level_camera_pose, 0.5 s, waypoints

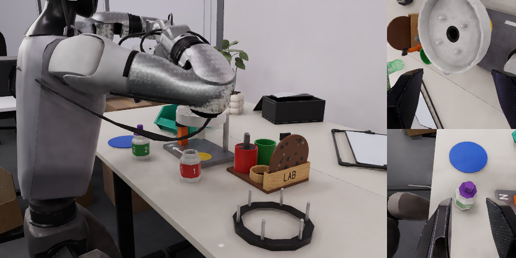R -117 154 764, -41 60 68, 83 -6 56, 31. L -15 131 863, 41 78 -47, -55 63 56, 63. Camera 327, 0 29 96, 100 0 0
R471539441459560568583494556031 L496533466541578453445563556063

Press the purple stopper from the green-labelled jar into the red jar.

R469554452451574546569501573031 L487535466540569440424562521062
